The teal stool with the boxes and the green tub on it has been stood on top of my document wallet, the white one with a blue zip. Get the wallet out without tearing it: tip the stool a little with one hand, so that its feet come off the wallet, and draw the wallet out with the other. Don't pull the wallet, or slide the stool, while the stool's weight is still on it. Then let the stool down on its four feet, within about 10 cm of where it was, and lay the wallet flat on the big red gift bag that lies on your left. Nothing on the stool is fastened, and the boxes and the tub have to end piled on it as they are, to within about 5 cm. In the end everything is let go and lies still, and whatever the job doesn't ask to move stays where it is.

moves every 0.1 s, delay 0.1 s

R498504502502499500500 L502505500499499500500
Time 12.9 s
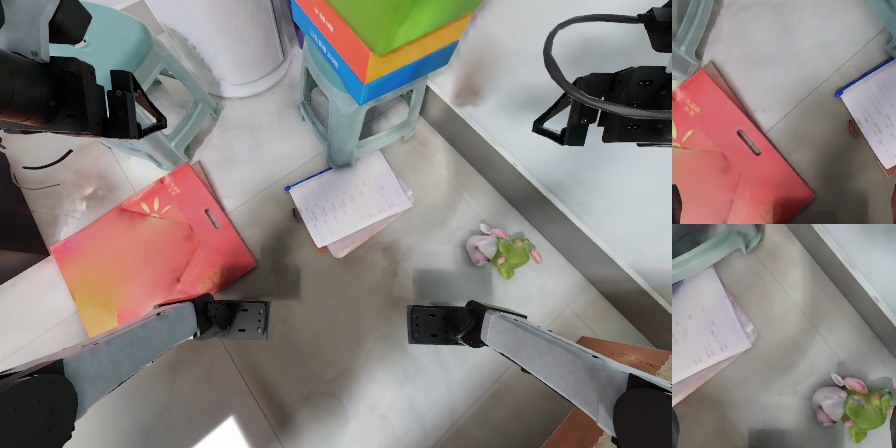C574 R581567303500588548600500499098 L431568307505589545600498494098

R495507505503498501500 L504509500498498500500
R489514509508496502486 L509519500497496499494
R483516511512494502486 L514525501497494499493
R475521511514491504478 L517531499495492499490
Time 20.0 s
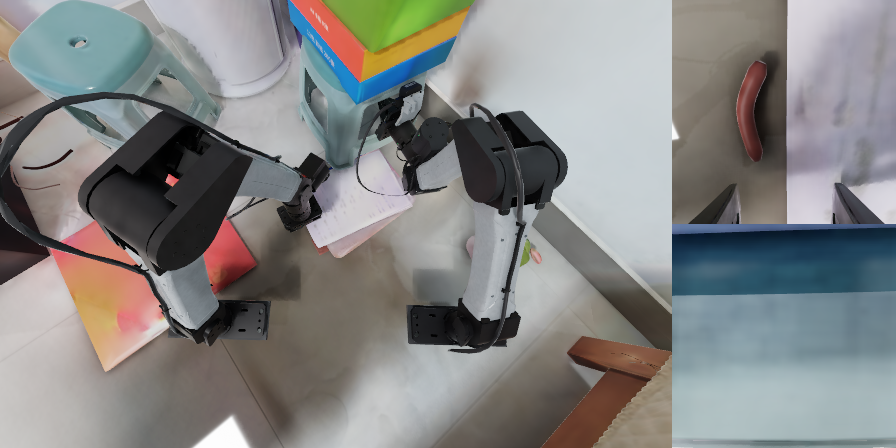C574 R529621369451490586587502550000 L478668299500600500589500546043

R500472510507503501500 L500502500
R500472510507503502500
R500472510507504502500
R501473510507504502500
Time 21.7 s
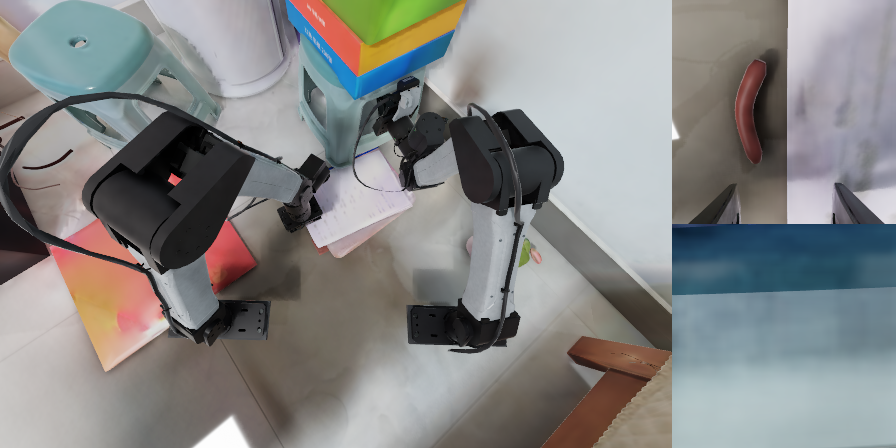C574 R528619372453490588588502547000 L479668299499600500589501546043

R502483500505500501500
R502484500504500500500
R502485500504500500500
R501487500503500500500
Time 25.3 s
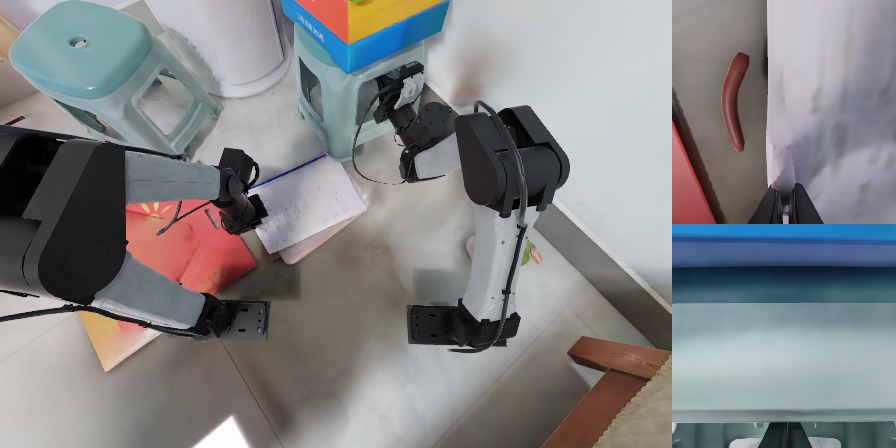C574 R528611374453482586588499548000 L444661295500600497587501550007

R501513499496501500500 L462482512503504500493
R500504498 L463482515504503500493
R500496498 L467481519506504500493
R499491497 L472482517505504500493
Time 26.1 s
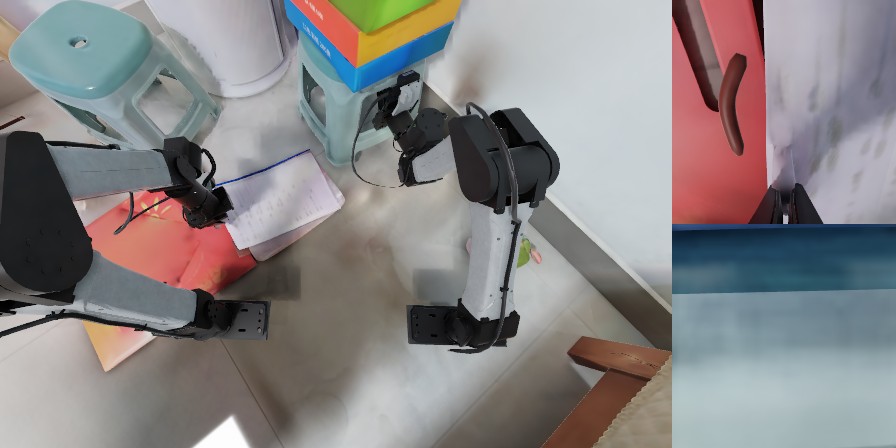C574 R528617375454487588589501546000 L426655298501600496587501549007

R499490497 L486488512504501501494
R499490497 L487489512504501501494
R499490497 L487489511504500501494
R499490497 L486490510504500501494
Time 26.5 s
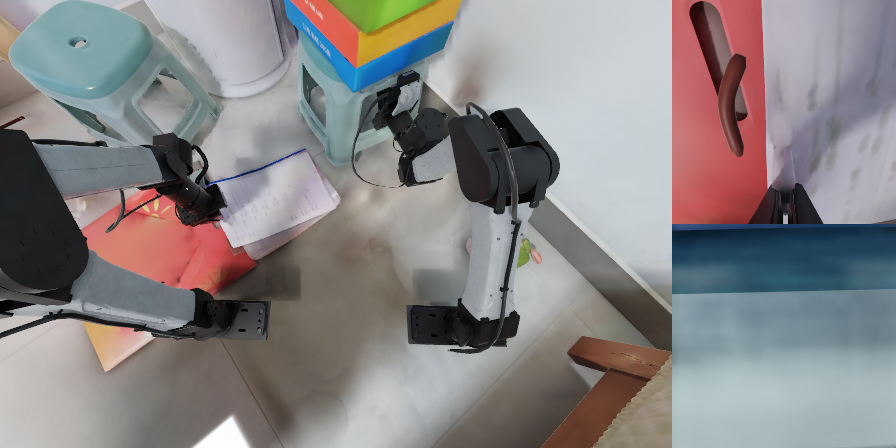C574 R528617375454487588589501546000 L423654299501600497588500548007

R499490497 L487490510504500501494
R498490497 L490491509504500501494
R499490497 L493492509504501501494
R499490497 L494492508503500501494
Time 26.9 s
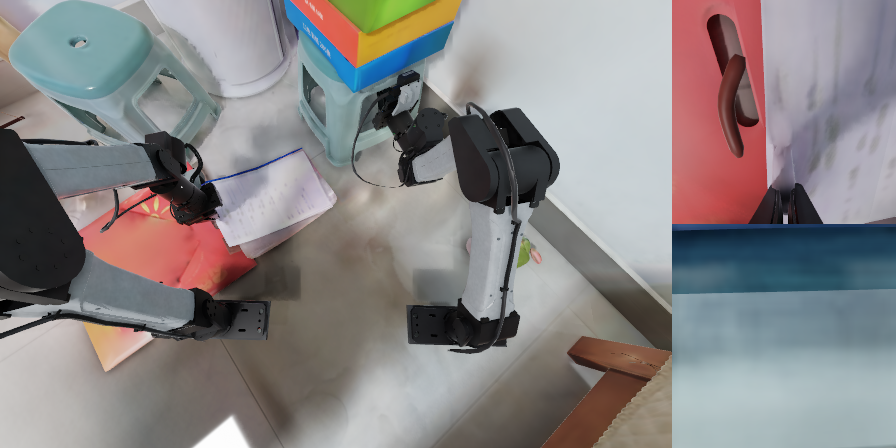C574 R528617375454487588589501546000 L421653299501600497588500548007

R499490497 L494492508503500501494
R499490497 L494492509503500501494
R498490497 L495494507503500501494
R498490497 L497495506
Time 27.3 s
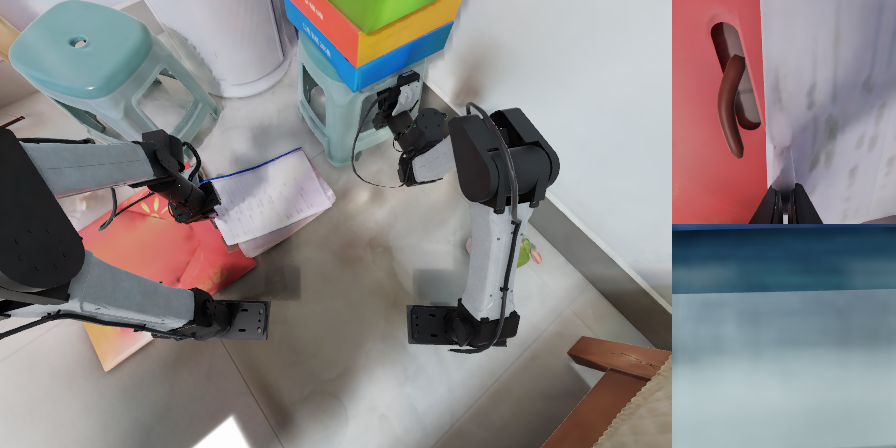C574 R528617375454487588589501546000 L420652300501600498588500548007

R499490497 L498496503
R499490497 L499497503
R498490497 L499498502
R499490497
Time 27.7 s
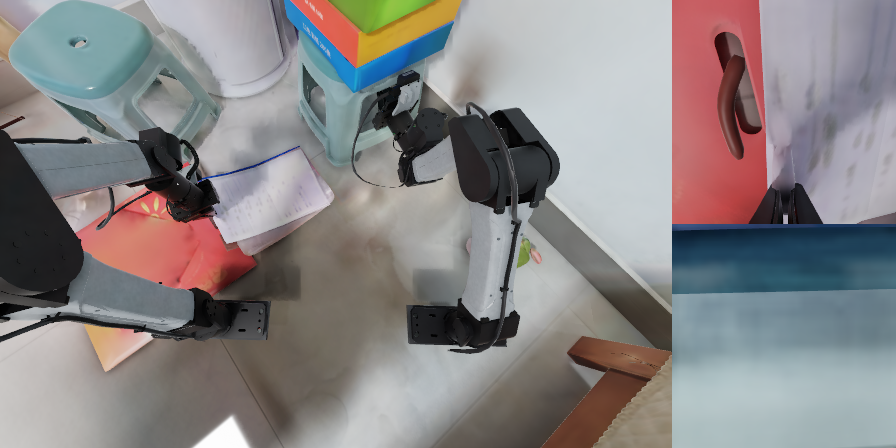C574 R528617375454487588589501546000 L420651301501600499588500548007

R498490497
R498490497
R499491497 L494499499
R499492496 L489499497
R500494495 L477499493500498500494
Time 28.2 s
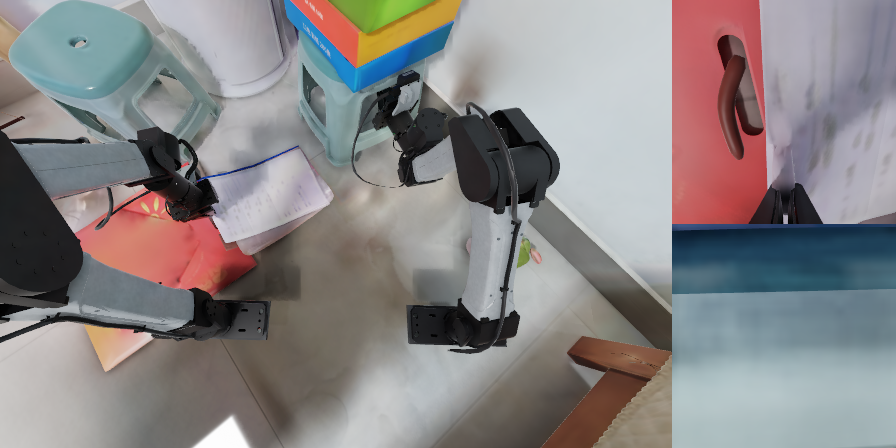C574 R528617375454487588589501546000 L418651301501600500587499549006

R501497494501499500500 L468499489500498500494
R502499492 L462499486500498500494
R502501491500499499500 L462499485
R502503491 L466499486499502500494
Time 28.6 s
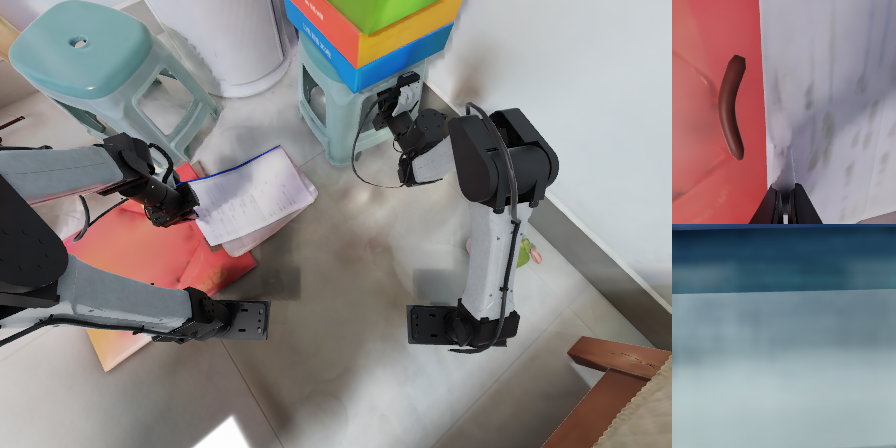C574 R529618374454487588589501546000 L407650298500600501584499554006

R502503491 L467501483499503500494
R502501491500499499500 L467503481499503499494
R501499491 L468506478498503499500
R501496491 L470507476498504498500
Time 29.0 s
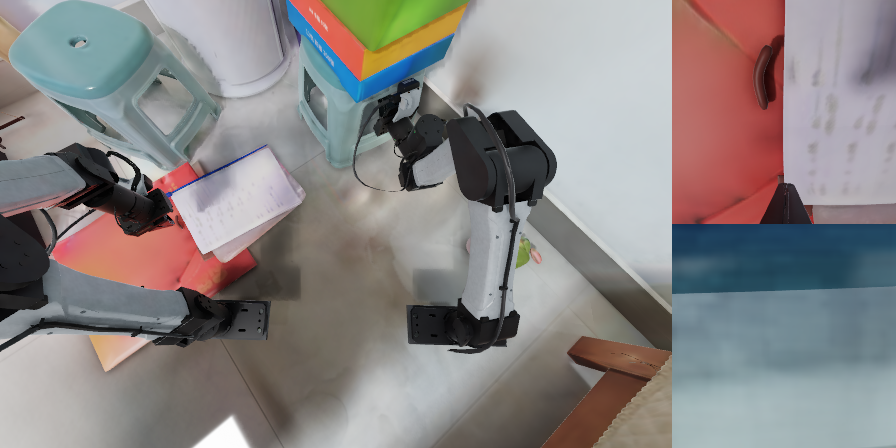C574 R530622373455490589589502546000 L394648293499600503582499557000

R501493492502498500500 L473510473497505497500
R502495491 L474513471496505497500
R502497490501498499500 L475514471496506496500
R501500489 L475514471496506496500
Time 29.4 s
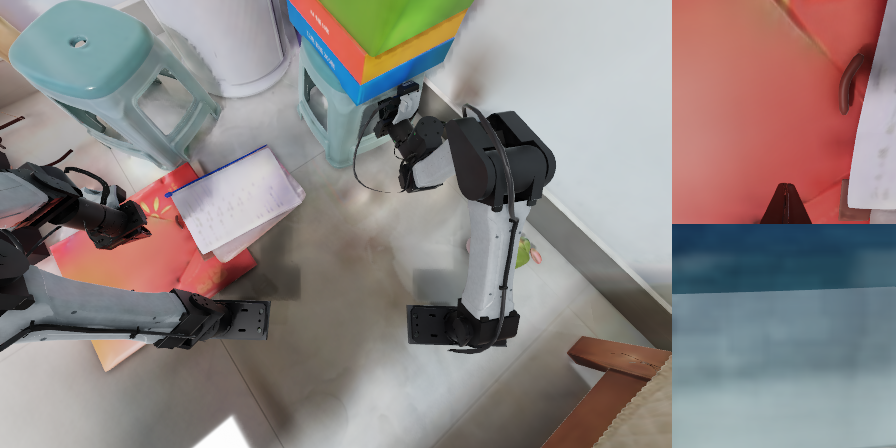C574 R530623372455490589589502546000 L382648285497600503581500558000

R501503489 L474513471497506496500
R502506488499498498500 L475514471497506496500
R502508488498498498500 L475514471497506496500
R503511488498498498500 L477515473497506496500
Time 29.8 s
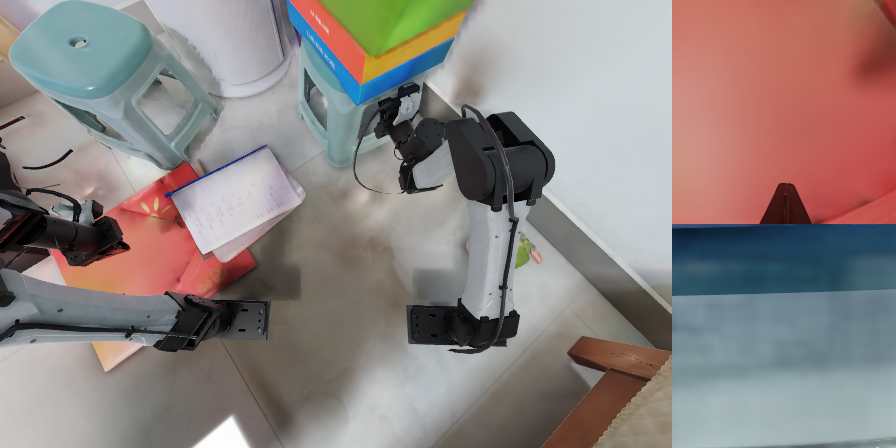C574 R530623372455489588589501546000 L370649276497600503581501558000

R503514488497498497500 L476516473498505496500
R504518487496498497500 L476518473498505495500
R504519487496498497500 L481519476498505495500
R505522486495498497500 L482522477498505495500
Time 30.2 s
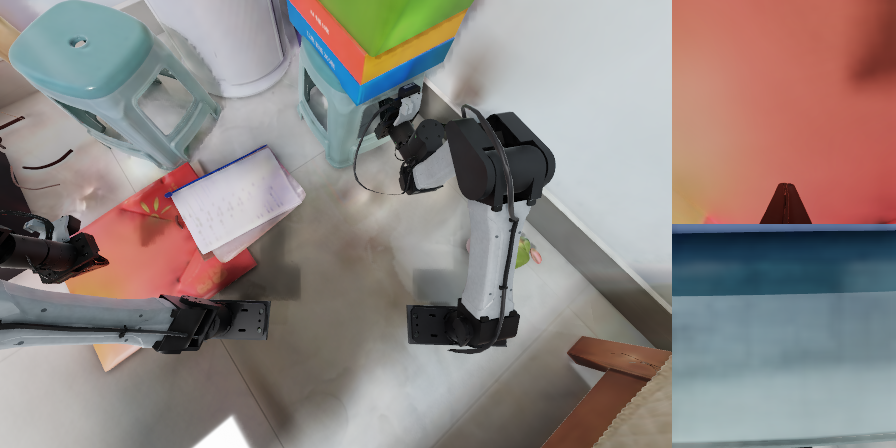C574 R530622371455488588589501546000 L357650266496600502582502558000

R505525486494498497500 L481525478498505495500
R505525486494498497500 L488523483499504495500
R504526486494498497500 L490525483499504495500
R505527486493498497500 L490525485499504495500
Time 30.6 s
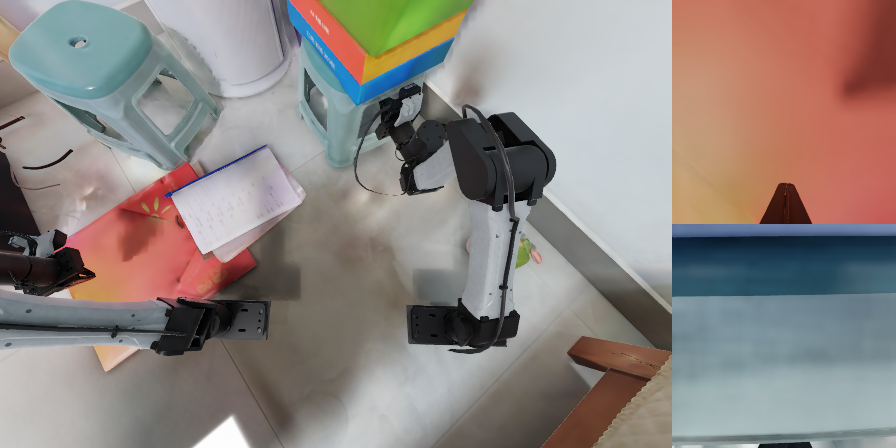C574 R531622371454488588589500546000 L350653260497600501582502557000

R505527486493498497500 L491525486499504494500
R504528487493498497500 L495525488499503494500
R504528487493499497500 L497524491500503495500
R504528487493499497500 L499523492500503495500
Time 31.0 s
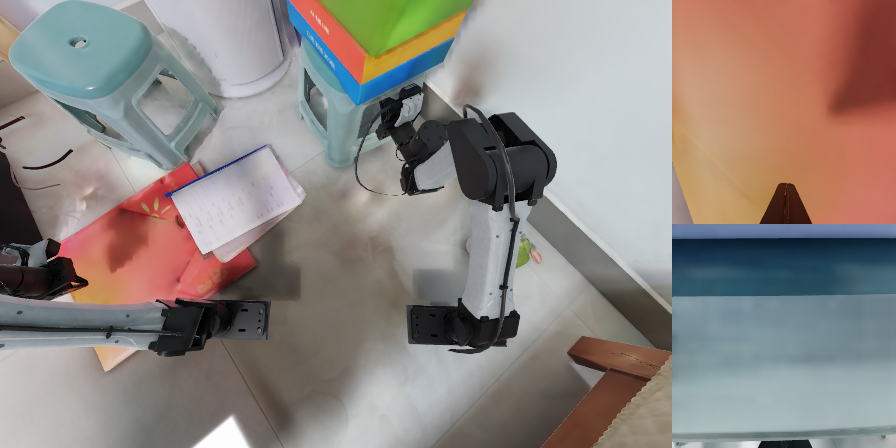C574 R531622371454488588589500546000 L344656256497600501583502556000

R504528487493499497500 L501523493500503495500
R503528487493498497500 L504520496500502495500
R502528489492498498500 L505520498500502495500
R500525491493498498500 L505521498500502495500
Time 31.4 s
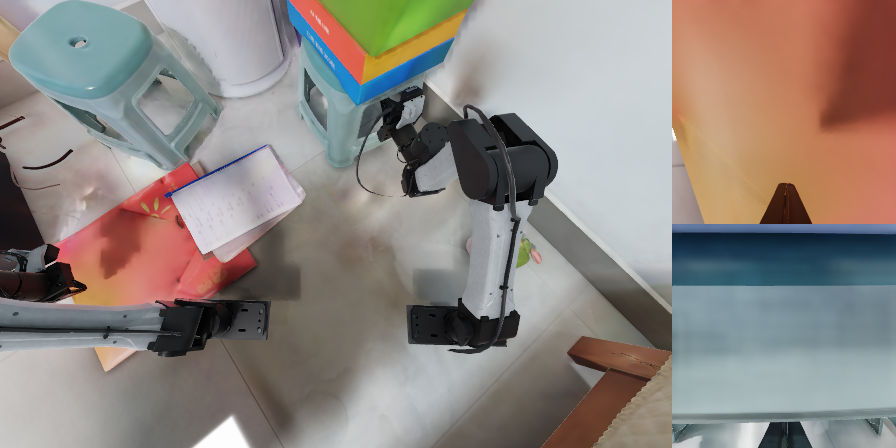C574 R532624369454489588589499546000 L341658254497600500583502555000

R499520493494499499500 L504522497500502495500
R499515496495499499500 L505522497500502495500
R499509498 L504520498500502495500
R499505500 L505520498500501495500
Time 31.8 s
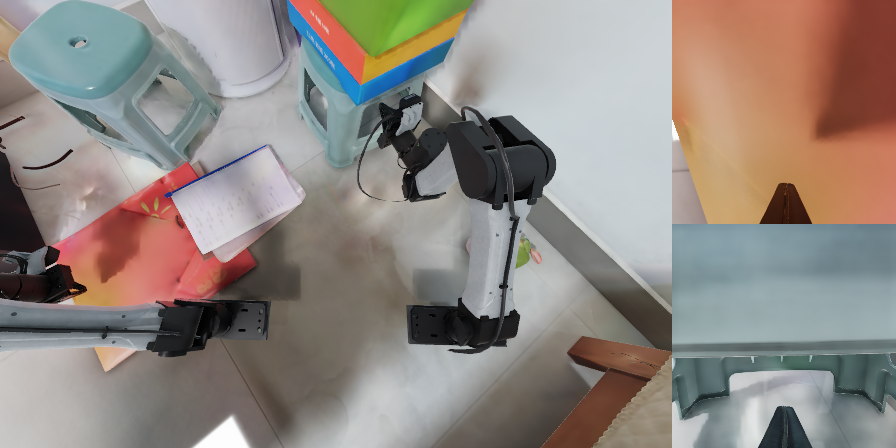C574 R532627368453492588588500547000 L340660253498600500584501555000

R500504500 L506519499500501496500
R500504500 L509518499500501495500
R500502500 L509518500500501495500
L509518500500501495500
